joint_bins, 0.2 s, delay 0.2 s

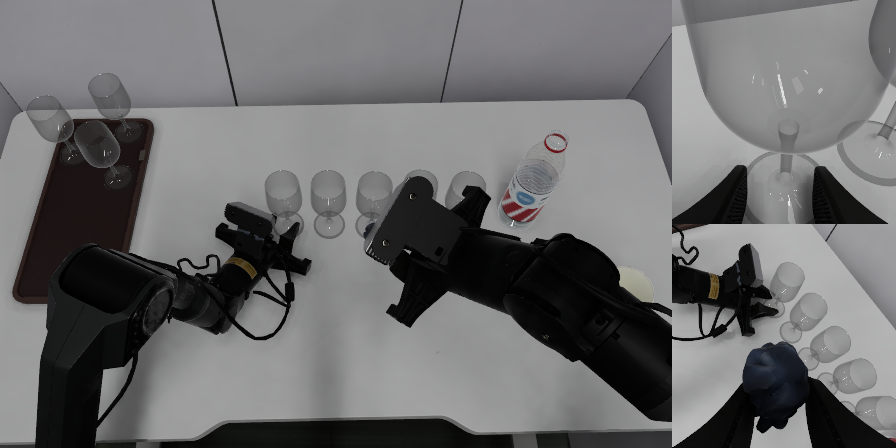R joints 45 75 -72 -7 51 -13, 262 -62 326, 54 43 -73, 79 -56 26, 26. L joints -26 131 -50 0 -52 1, 447 93 16, 82 -39 -42, -43 -90 0, 35. Camera -4 1 866, 47 0 -88, 0 -100 0

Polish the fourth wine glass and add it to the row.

128 128 128 128 128 128 0 128 124 136 128 124 128 90
